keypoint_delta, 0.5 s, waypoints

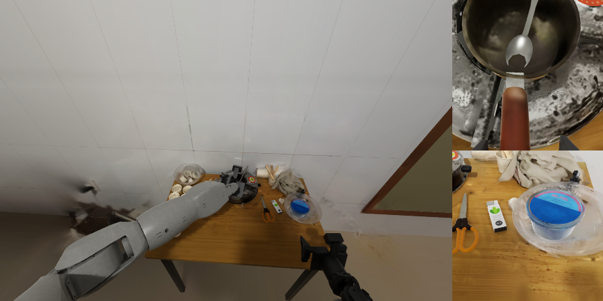R 319 631 284, 2 36 93, 100 -1 -2, 89. L 44 679 554, 19 80 57, 95 1 -32, 39. Base. Camera 795, 0 62 79, 100 0 0

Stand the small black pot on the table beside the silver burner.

R500500500504500500495501500 L499499508461497516535498490 B500500500
